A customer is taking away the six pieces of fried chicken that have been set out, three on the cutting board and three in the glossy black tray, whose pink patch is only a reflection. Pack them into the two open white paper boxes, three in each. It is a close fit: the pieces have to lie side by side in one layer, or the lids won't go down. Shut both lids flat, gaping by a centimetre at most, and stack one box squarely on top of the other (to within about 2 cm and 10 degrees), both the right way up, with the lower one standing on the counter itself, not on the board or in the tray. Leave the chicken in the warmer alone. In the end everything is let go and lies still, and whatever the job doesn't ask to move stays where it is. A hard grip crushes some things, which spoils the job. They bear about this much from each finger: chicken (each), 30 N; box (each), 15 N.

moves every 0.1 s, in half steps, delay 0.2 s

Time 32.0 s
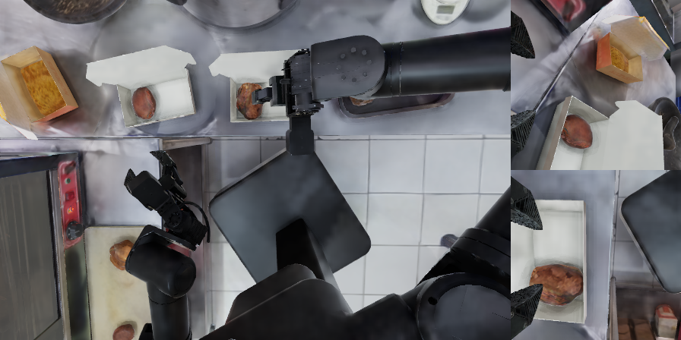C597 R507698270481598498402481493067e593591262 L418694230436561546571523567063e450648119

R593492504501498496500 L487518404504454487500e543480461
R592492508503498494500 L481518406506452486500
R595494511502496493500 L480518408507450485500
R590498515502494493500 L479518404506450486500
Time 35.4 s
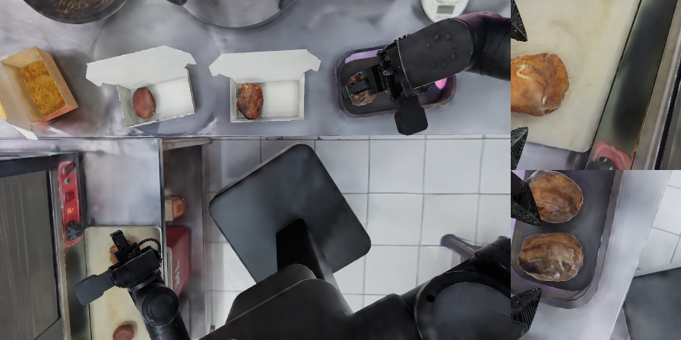C597 R562709280500600501406500465075e607581251 L394713161447581476460500591094e464639101

R504530493 L485520493
R504524493 L490516496
R504518493 L490510496
R503510494 L494504497
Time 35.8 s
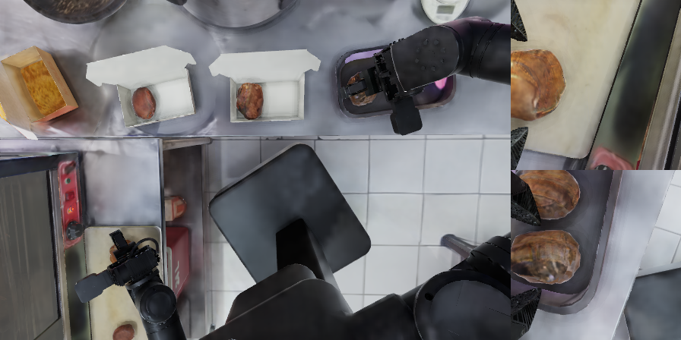C597 R562715279500600501406500465075e606583253 L392717160447581476459501591094e460639100

R504504493 L497500497
R504502493
R503502494
R504502493
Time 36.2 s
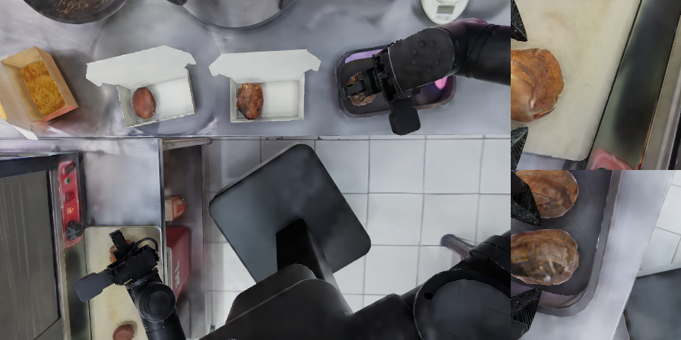C597 R562716279500600500406500465075e605584253 L391718159447581476459501591094e460639101

R504502493
R504502496
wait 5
R500500500500500500494 L500500500500500500494
R500500500500500500494 L500500500500500500494
R500500500500500500487 L500500500500500500487
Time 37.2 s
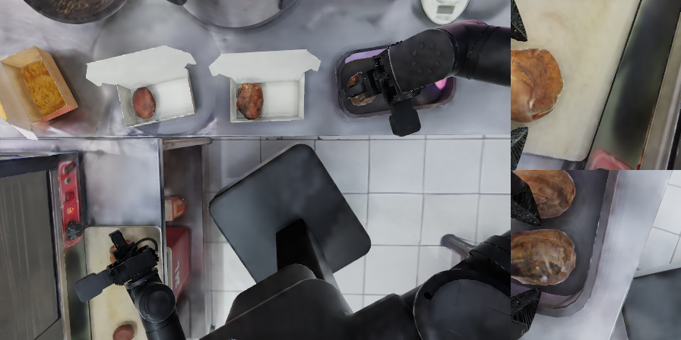C597 R563716278500600500406500465075e605584253 L391718159447581476459500591094e460639101

R500500500500500500487 L500500500500500500487
R500502500500500500487 L499500499500500500487e486498494
R500502500500500500487 L499502499500500500487e483498494
R500500500500498500487 L500502500500500500487
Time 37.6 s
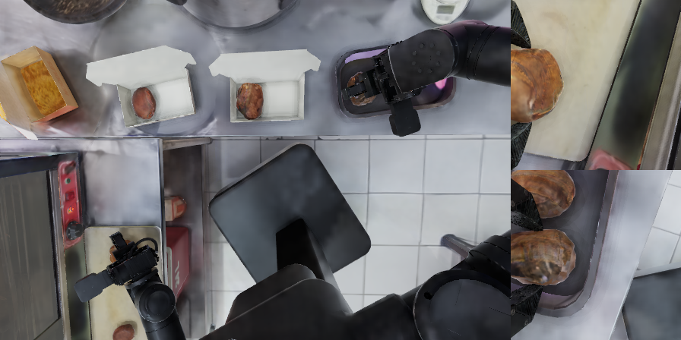C597 R563716278500600500406500465062e605584253 L391718159446581476459500591081e460639101

R497500500500498500487 L501502501500500500487
R497500500500500500487 L500502503500500500487
R497502500500500500487 L499502501500500500487
R497502500499500501494 L499502501500500500487
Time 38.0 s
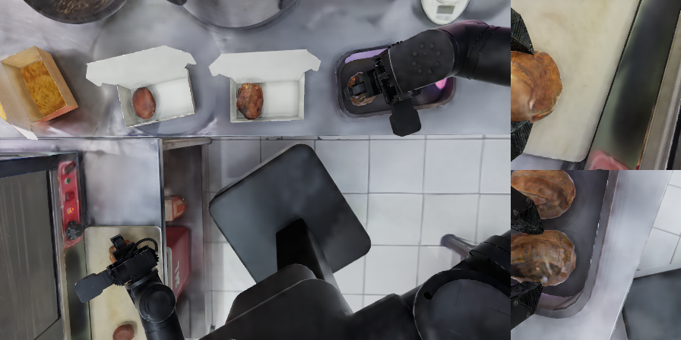C597 R563716279500600500406500465052e605584253 L391718159446581476459500591067e459639100

R497502500499500501494 L500502500500500500487
R499500499500500500494 L500476500501500499494
R499500499500500500504 L500448500501500499494
L496420501500502503494
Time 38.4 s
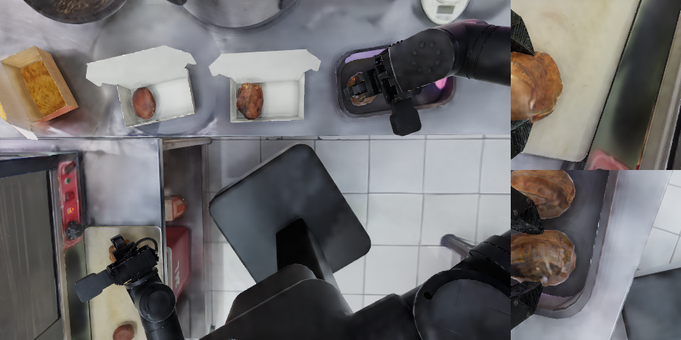C597 R563717279500600500406500465052e605584253 L391718159447581475459501591065e458639100

L499410501500502503504
R497482500 L505422520504510501500
R499464499 L514436534507518502500
R496448504 L525464560507532502500
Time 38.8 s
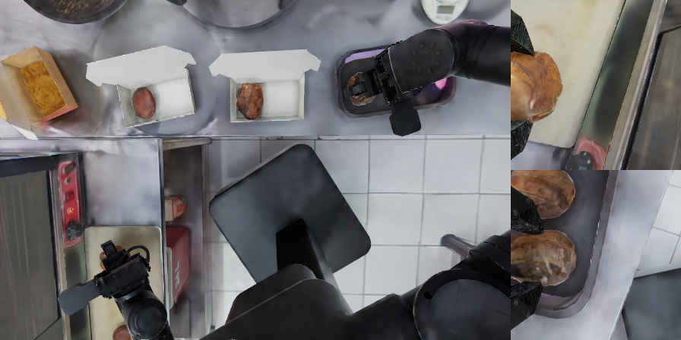C597 R563716278500600499406500465052e605584253 L391703160446581477461500592065e458636097

R496440510 L534484581508544500500e493490487
R494438508 L541492591510550499500e490492490
R494438508 L540492590510548502500
R486444505503502500500 L540494590510548502500
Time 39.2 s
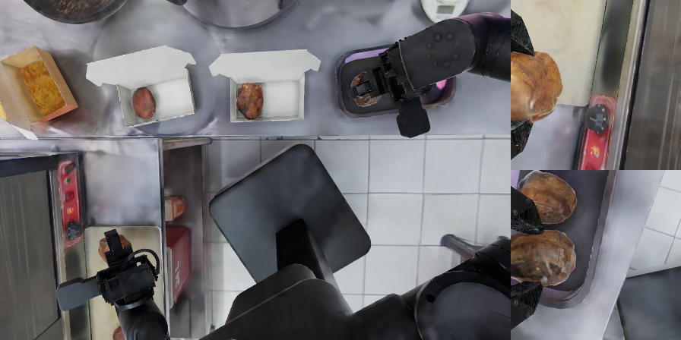C597 R563707277501600499406500465052e608580250 L396696174442582496486495599065e457634094

R479450504503504497500 L541494591511550500500
R459464492503508494500 L538490594511550500500e463504505
R446474488504512493500 L538490594510548502500e463508514
R427484479503512492500 L536490594511546503500
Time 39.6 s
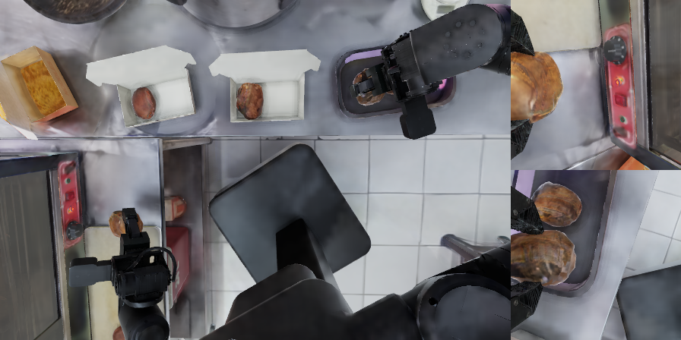C597 R561697277504600500405503468052e610577248 L405696193446581523522487597065e450634093

R420490478503514489500 L536492594511548503500
R414494475503512489500 L536494594510548502500
R417498475500512489500 L531492595510546502500
R417502478499510490500 L528494598510544499500
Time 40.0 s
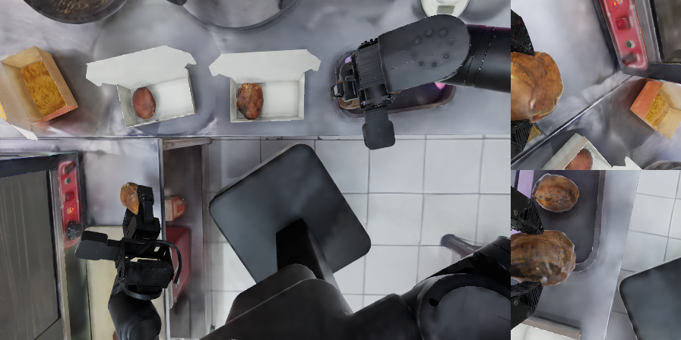C597 R549694274513599502403513479052e606581253 L414695212458578547554480582065e441636098

R415504485500508492500 L530496599510544499500
R412506490502508493500 L527496605509542497500
R414506497503508494500 L527500608507540496500e455524591
R417508503501506496500 L520502618506536494500e462524607
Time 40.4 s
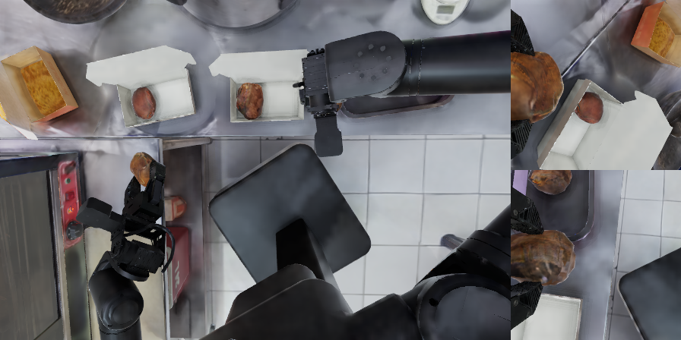C597 R534694271522597501403522489052e594590262 L423695232479575562577474558065e429639109

R419508506500504497500 L521504622504534490500
R429506508501504496500 L518506628503532489500
R438504505503504497500 L515510627502528487500
R448504504501504499500 L511508612500522489500
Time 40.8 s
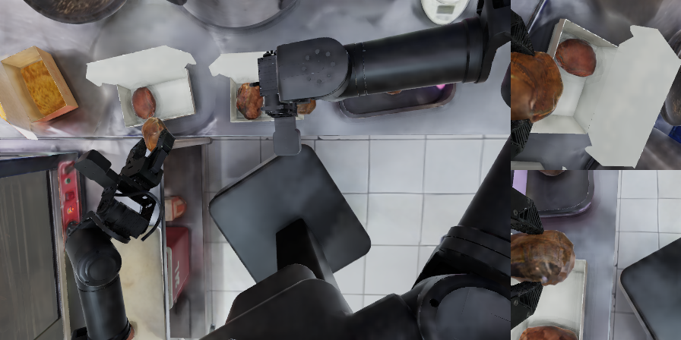C597 R520697271527596501404527494052e581597268 L430698254503574567588466534065e421643130

R459502504 L506506595500518492500
R472500505 L503504564500512494500
R480498503500502500500 L501500541500506497500
R489496503e486490508 L498500518
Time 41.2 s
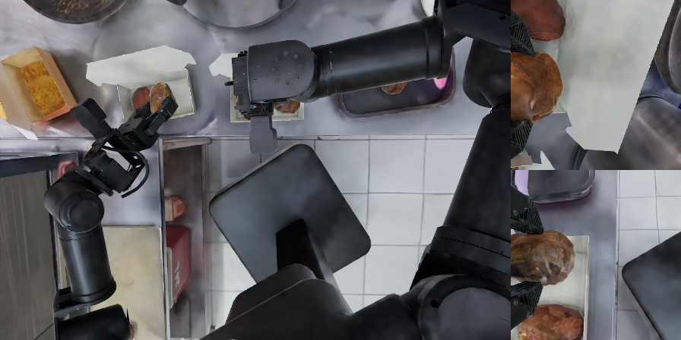C597 R512698272529596501404529496052e572601271 L433701274520573565589458519065e416641152

R491496503e490488507 L496498507
R494496506 L496500501
R496496501 L496500501
R494498500 L496500501
